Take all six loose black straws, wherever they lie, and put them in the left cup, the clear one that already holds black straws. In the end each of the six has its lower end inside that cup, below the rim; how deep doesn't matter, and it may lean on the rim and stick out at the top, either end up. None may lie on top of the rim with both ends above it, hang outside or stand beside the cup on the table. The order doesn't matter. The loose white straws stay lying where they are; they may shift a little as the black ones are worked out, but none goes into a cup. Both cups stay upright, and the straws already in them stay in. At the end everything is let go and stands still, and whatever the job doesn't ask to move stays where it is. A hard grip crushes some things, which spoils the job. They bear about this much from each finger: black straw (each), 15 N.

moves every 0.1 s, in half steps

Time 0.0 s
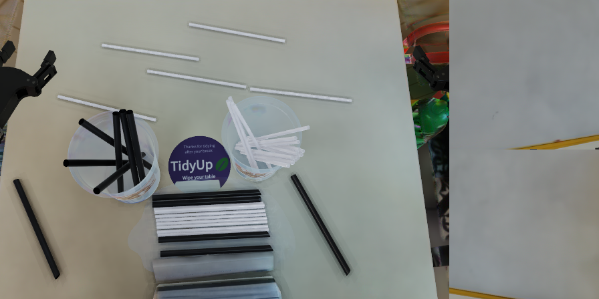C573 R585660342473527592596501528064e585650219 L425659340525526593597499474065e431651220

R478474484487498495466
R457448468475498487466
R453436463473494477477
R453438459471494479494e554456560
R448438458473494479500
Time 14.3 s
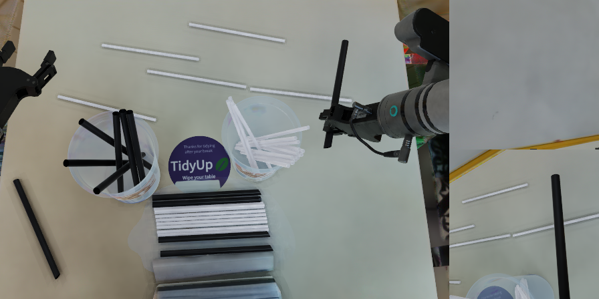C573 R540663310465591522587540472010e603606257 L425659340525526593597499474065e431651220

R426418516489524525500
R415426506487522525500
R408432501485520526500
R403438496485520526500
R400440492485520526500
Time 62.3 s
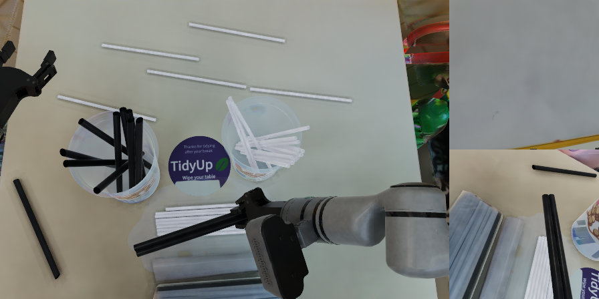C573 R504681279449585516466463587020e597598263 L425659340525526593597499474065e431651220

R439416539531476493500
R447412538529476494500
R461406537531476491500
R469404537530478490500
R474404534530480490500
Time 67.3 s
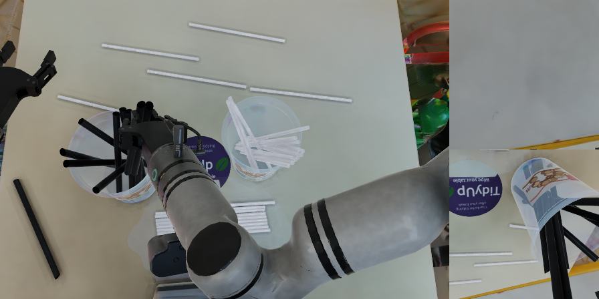C573 R472650307464566566407468480021e548574268 L425659340525526593597499474065e431651220

R486558482
R487548486
R488542490
R492530491
R497512496500500500514
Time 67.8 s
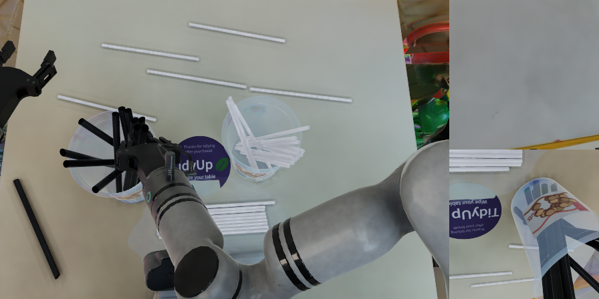C573 R469660304463567565407469480022e542582268 L425659340525526593597499474065e431651220

R500502502500502500514
R500500502500502500510
Re505508503
Re505506503
hold
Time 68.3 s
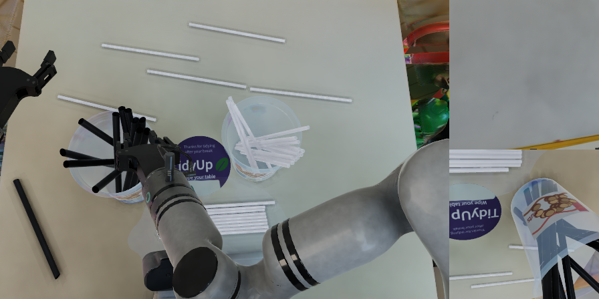C573 R469661304464567565407469480034e543582269 L425659340525526593597499474065e431651220

hold
R507466505
R512436508
R509450512
R504482507
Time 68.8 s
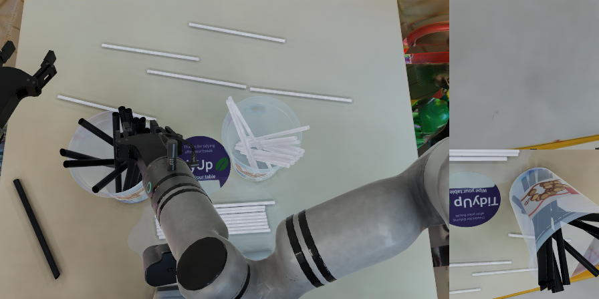C573 R470653305464566565407469481034e546577269 L425659340525526593597499474065e431651220

hold
hold
hold
R517492505494498499500 L496514472487498497465
R534488507487496497500 L491528447474494493465
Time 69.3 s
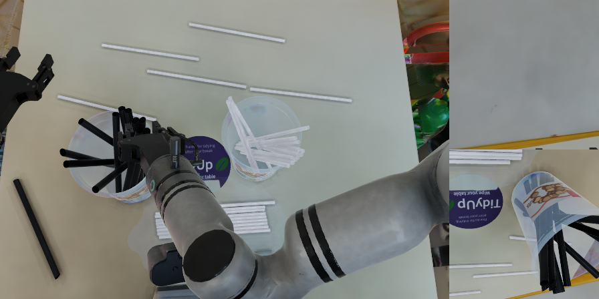C573 R472652305464569562407469480034e549576269 L425661337525531592597494476044e430651218

R535488513489500496500 L488530451477496499478
R546490515489500498527 L490530451475496499495e473494469
R563492517487498497527 L490532441471492496500e466492466
R559492520489502496517 L483526448478494501500
R555490517489502498500 L486526454480494500500
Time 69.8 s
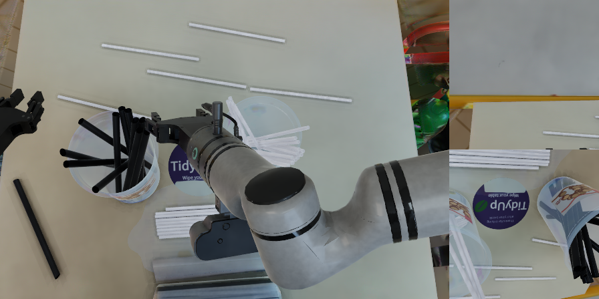C573 R484650308465576555406471481060e562571270 L423668325522549585598487482031e425650212

R563494515487500499500 L489528449477492497500
R572494522487502499500 L491528447475494497500
R570494520489502498500 L491526449475494499500e474488485
R572494522489502496500 L489524449475492499500e474488485
R574496521487500497500 L489526447475490499500
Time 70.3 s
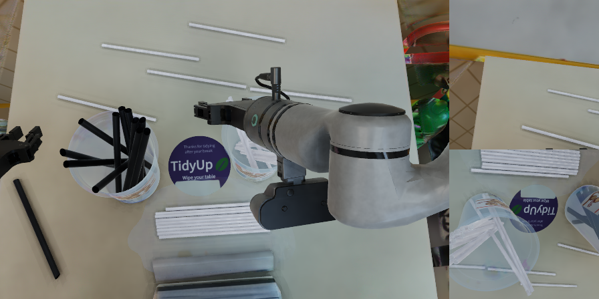C573 R500649312467582546406473481060e578569267 L421674312519565573598480493031e421648209

R546496515492502500500 L493516467486494501500
R548498514492504500500 L495516468486496501500
R558498514489500498500 L494520454479492498500
R576498523489502496500 L493522448477490499500
R548500512491502498500 L495514468486494501500
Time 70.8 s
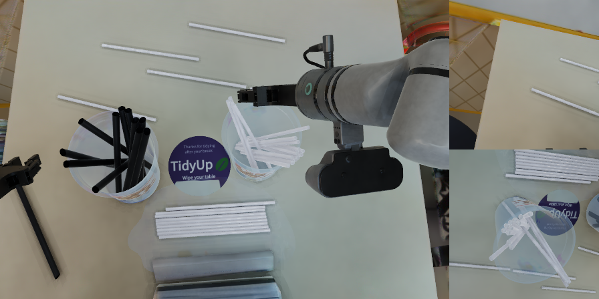C573 R516648317469587538405474482060e589569264 L420680300514578561597478505031e418646208

R548500512492504500500 L495514466486494501500
R560500514489498498500 L496518454480492500500
R578502520487502497500 L497522447478490501500
R547500511491504498500 L498512470488494501500
R515500503 L500512463484492501500
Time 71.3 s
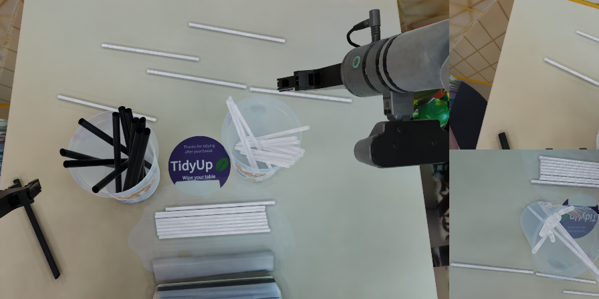C573 R529648320471590532404475484060e594570262 L419684289511586549596479516031e417646209

L500518441474486501500
L502514453480492500500
L504512452480490502500
L507514437474486503500
L506512450480490502500e480488502
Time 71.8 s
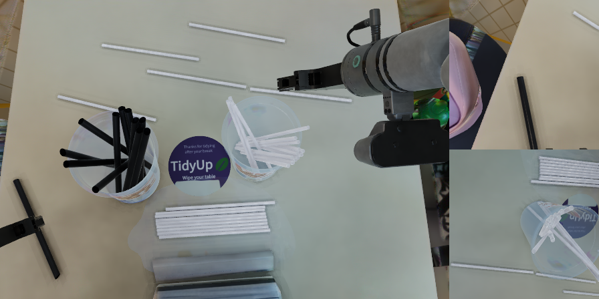C573 R529648320471590531404475484060e594570262 L421688275505595531594485532031e416645211

L509508453480490502500e476484501
L509506445478488505500
L512504450480492504500
L508502472488496502500e482486502
L508500480492496502500e474482501
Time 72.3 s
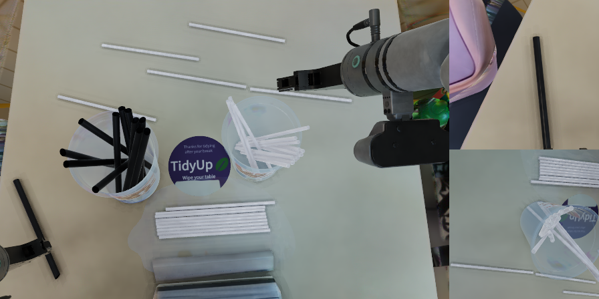C573 R529648320471590531404475484060e594570262 L423690264501599516590492542031e412642213

L505500474491494504500
L507500474491494504500
L509500484492498502500e481484508
L507500486494498501500e472478504
L501498487495498503500
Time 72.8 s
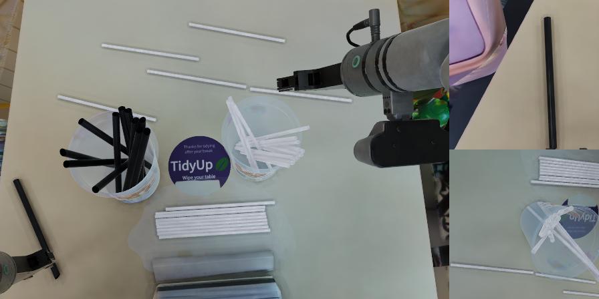C573 R529648320471590531404475484060e594570262 L425690258499600508588497547031e408639214

L503500487494498501500
L506500489494498501500e481482506
L506500489e474476503
L499498496
hold
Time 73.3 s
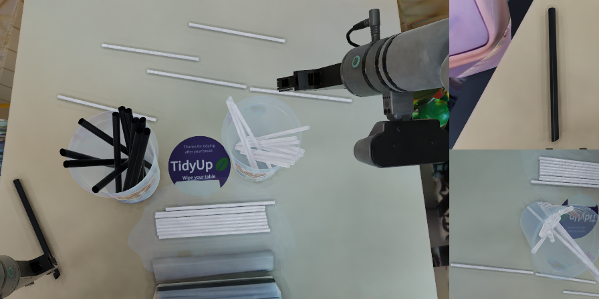C573 R529648320471590531404475484060e594570262 L426690256498600505588500548031e405636214

hold
hold
L494524509505498503500
L490548519509498506500
L489556517509498506500e501504457
L492552512509500504500e502502461
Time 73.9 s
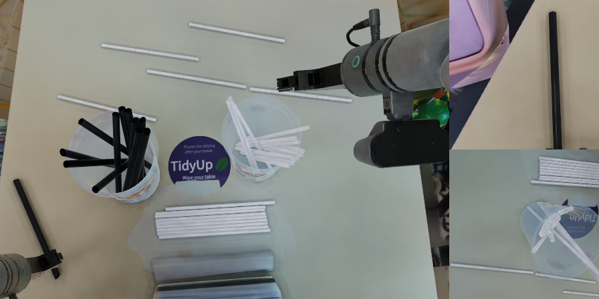C573 R529648320471590531404475484060e594570262 L425699259494599511588500548031e406637209

L489536508507500505500
L495530503
L498528502
L500526500
L500522500
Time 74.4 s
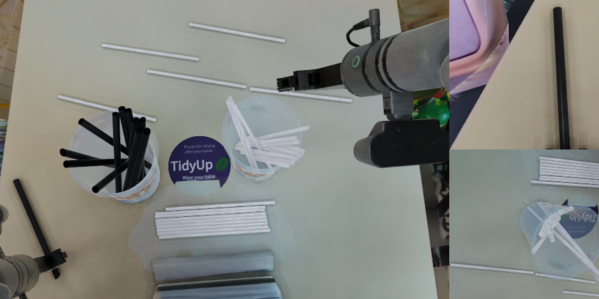C573 R529648320471590531404475484060e594570262 L424706260493599514588500548031e407639204

L498518500
L498514498
L500514498
L500516498
L500510500
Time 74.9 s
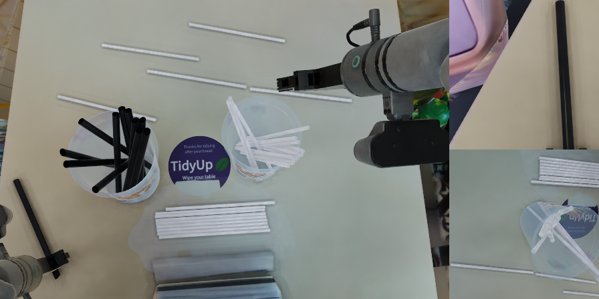C573 R529648320471590531404475484060e594570262 L424709260493599514588500548030e408639203

L500510500
L500508500
L500500500
L500500500
L499494504
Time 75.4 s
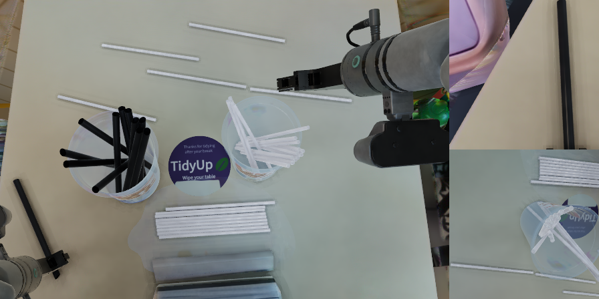C573 R529648320471590531404475484060e594570262 L424709260493599513588500548030e408639203

L501492504
L500496502
hold
hold
L498502502500500500495
L497502505502500500495
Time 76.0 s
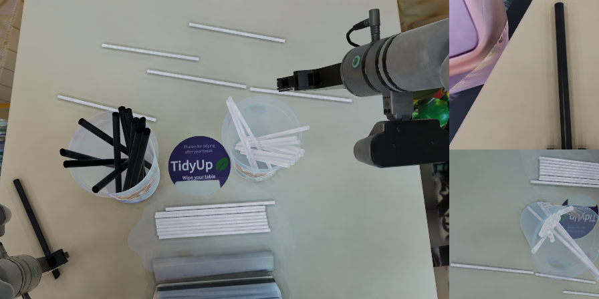C573 R529648320471590531404475484060e594570262 L424708261493599514588500548028e408639203

L496504503502500500494
L496506501500500502494
L498506500498500502494
L500502500500500500494
L500500500500500500494
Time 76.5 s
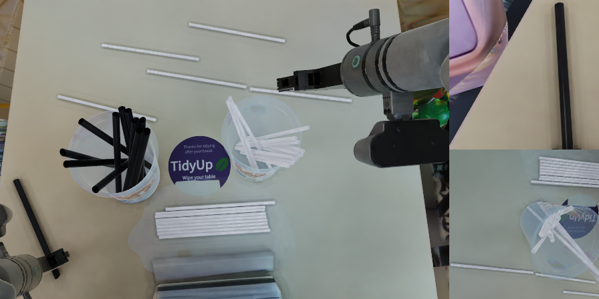C573 R529648320471590531404475484060e594570262 L424709261492599514588500548018e408639203

L500500500500500500494
L500500502500500500494
L500500502500500500494
L500500500500500500495
hold
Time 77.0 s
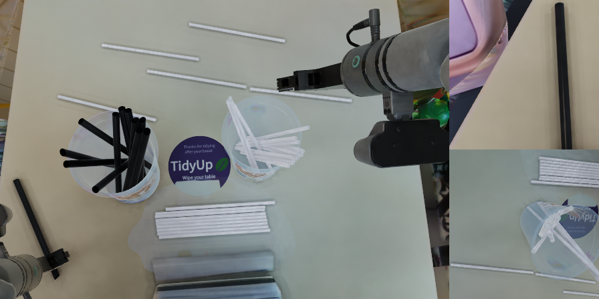C573 R529648320471590531404475484060e594570262 L424709261492599514588500548011e408639203

hold
hold
L500486500500500500507
L500472500
L497466507500490500500
L494466509500480500500
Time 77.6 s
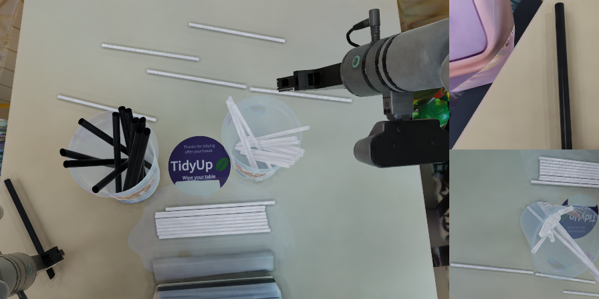C573 R529648320471590531404475484060e594570262 L423704261491599513585500553011e407639206

L488462519502480500500
L483462526502480500500
L488478519500488500500
L497494507
hold
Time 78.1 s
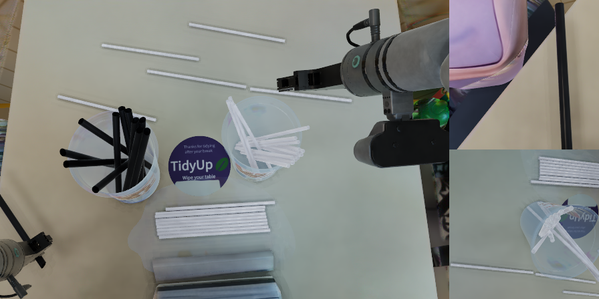C573 R529648320471590531404475484060e594570262 L420698265490599513578500562011e407638212

hold
hold
L501476522503490487500
L504454546507480476500
L510436559506476472500
L520426557504478471500
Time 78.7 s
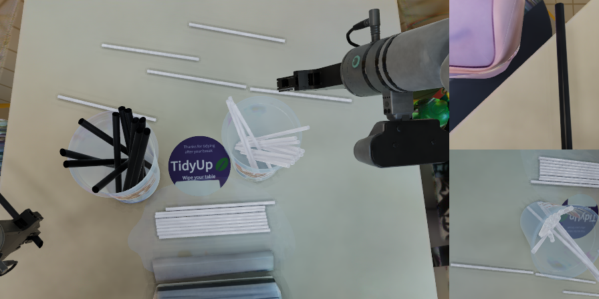C573 R529648320471590531404475484060e594570262 L421690272503599515568487572011e405636217

L530416557504478471500e470450553
L537410551504478471500e468442550
L539404547502480471500
L545406540500480469500
L552404534500480469500
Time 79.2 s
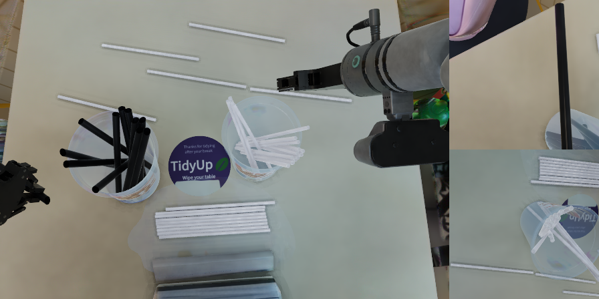C573 R529648320471590531404475484060e594570262 L431667285527594520544470585011e401625231

L555406529498480470500e481444528
L559406527498482470500e476440521
L554406525496480470500
L562408524496482470500
L566410521494484471500e494456522
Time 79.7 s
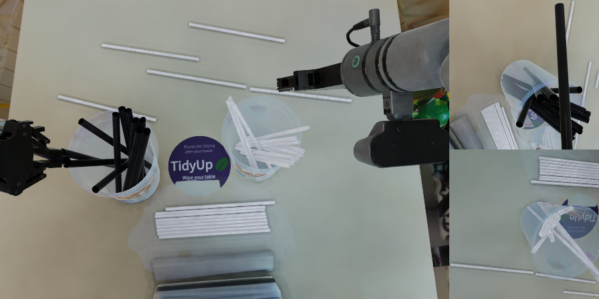C573 R529648320471590531404475484060e594570262 L446643291549584524515465592011e399613239

L567412519491484469500e491454514
L567412519491482469500
L571422518491484467500
L571426518491486467500
L566446515490488470500
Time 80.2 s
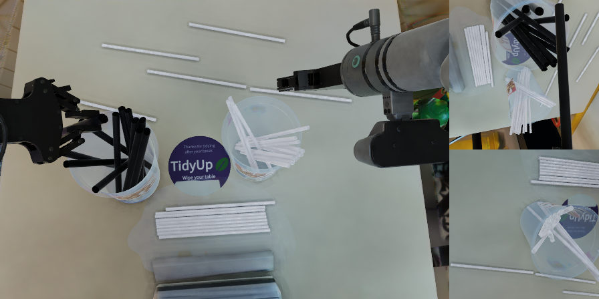C573 R529648320471590531404475484060e594570262 L466620297569567526488475596011e400607245

L555462511490492473500
L542476507492494479500
L536484507492492479500
L534492505492494481500e503520495
L528498504492496483500
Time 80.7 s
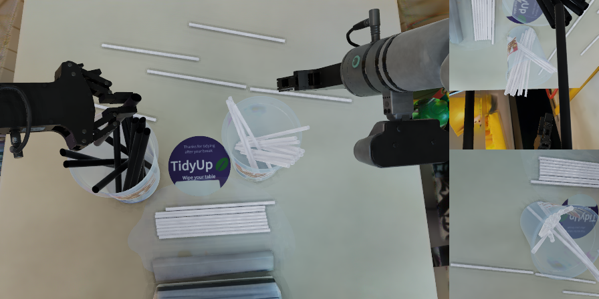C573 R529648320471590531404475484060e594570262 L476615299579555526478486596011e402611247

L521498504493496487500
L515500501494496493500
L512504499494496491500
L513508501493496485500
L513508501492496483500
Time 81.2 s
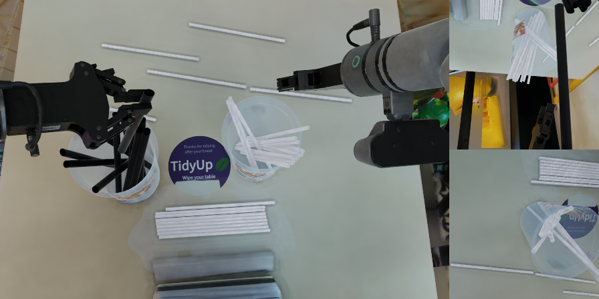C573 R529648320471590531404475484060e594570262 L480615299583549526473494596011e404615245

L515506501490496484500
L510504500494496489500
L504502499
hold
hold
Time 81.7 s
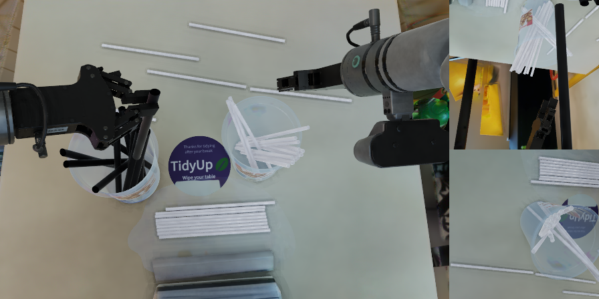C573 R529648320471590531404475484060e594570262 L482616299586543526471500596011e405619244

hold
L494530499500500500509
L487558497
L487558497
L487558495
L482566494
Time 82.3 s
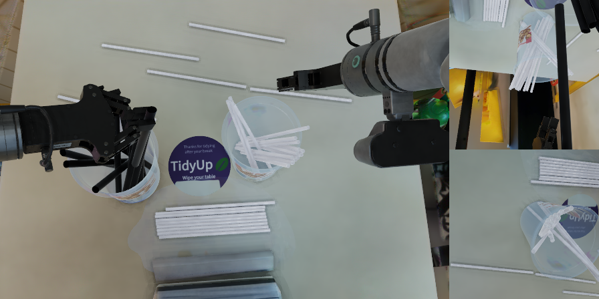C573 R529648320471590531404475484060e594570262 L479628299586543526471498596011e406627238

L478574494
L487546497
L489546494
L484560493
L480572494
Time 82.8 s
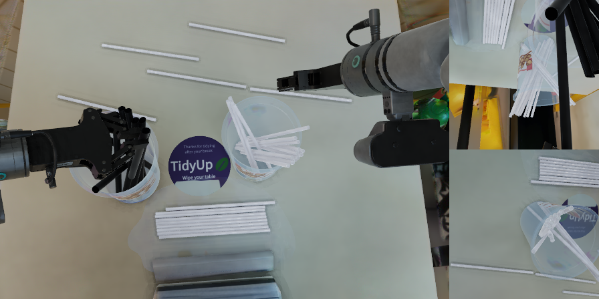C573 R529648320471590531404475484060e594570262 L474643298586543527471498596011e408633231

L487544495
L489546494
L485560495
L485558495
L487548495
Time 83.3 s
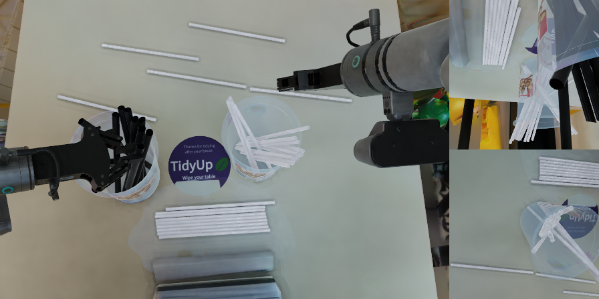C573 R529648320471590531404475484060e594570262 L471656297586543526471499596011e410637227

L487550495
L491532496498500498514
L497510496498500498512
L502500498500500500508
hold
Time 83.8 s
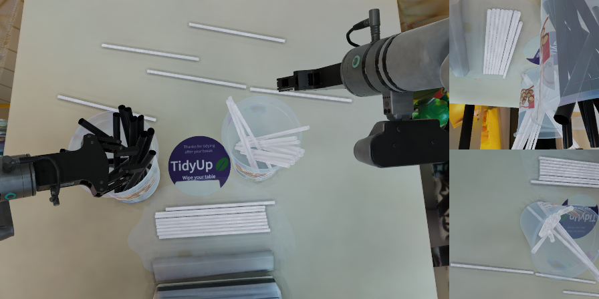C573 R529648320471590531404475484060e594570262 L469661296586543526471500596023e411638225

hold
hold
L489482496
L478462492
L461440490500500502517
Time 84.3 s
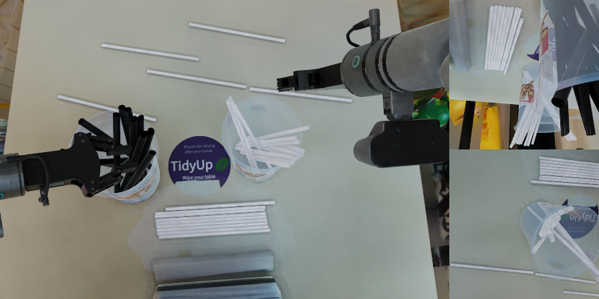C573 R529648320471590531404475484060e594570262 L466655295586543526471501596026e408636225

L450432484500500502517
L439428484502502502530
L435428481500502500522
L444440485500500502513
L454452487
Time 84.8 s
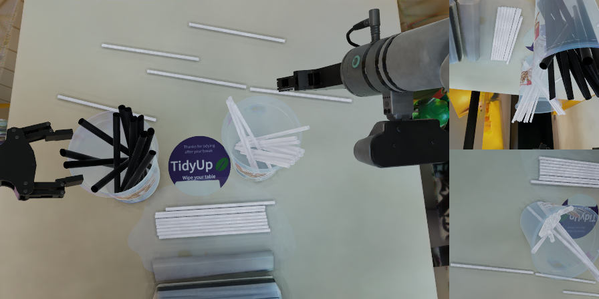C573 R529648320471590531404475484060e594570262 L453640291586543526471500596059e399626226

L474474493
L494492499
hold
hold
hold
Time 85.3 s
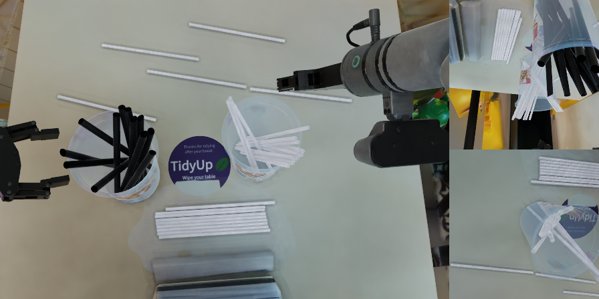C573 R529648320471590531404475484060e594570262 L449637290586544526471500596060e398624226

hold
hold
hold
hold
hold
